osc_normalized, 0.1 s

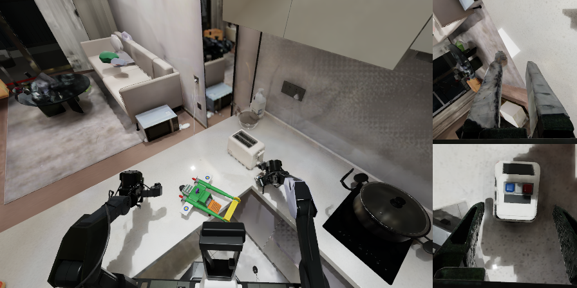R 559 -243 33, 48 20 -85, 40 -91 1, 62. L 377 368 238, 69 22 -69, -70 1 -71, 22. Camera -50 2 966, 70 3 -72, 4 -100 0

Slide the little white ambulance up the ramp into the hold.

[0.004, 0.002, -0.001, 0.000, 0.000, 0.000, -0.22, 0.000, 0.000, 0.000, 0.000, 0.000, 0.000, 0.54]
